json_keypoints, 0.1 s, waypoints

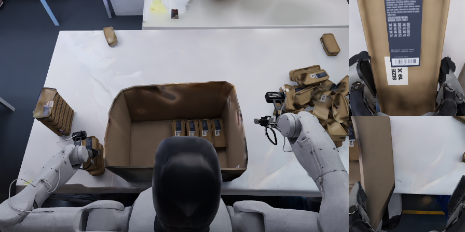R 399 -400 439, 49 0 -87, 1 -100 0, 119. L 350 473 133, 33 6 -94, 20 -98 1, 88. Camera -15 12 1351, 44 0 -90, -1 -100 0
{"right": {"points": [340.0, -400.2, 543.5, 398.8, -330.4, 439.1, 399.6, -469.6, 439.2]}, "left": {"points": [311.1, 465.9, 246.2, 361.1, 420.3, 133.5, 339.5, 525.8, 132.6]}}

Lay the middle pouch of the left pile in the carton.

{"right": {"points": [340.4, -399.3, 543.9, 399.4, -329.4, 439.3, 400.5, -469.5, 440.1]}, "left": {"points": [319.7, 456.7, 328.9, 368.8, 424.9, 216.7, 352.0, 503.9, 216.0]}}
